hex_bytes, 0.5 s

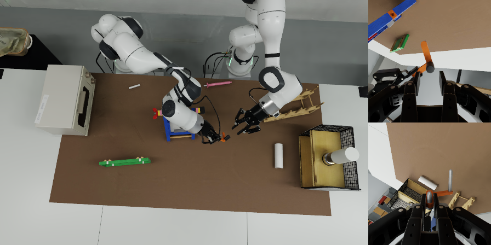R 159 1158 249, 64 74 -20, -22 43 88, 15. L 246 1142 284, -67 59 -46, 71 30 -64, 36. Camera 1449, 0 96 27, 100 0 0

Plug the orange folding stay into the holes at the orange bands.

7FC7FB80C800800800FFD7F37FC93B8257E3812994
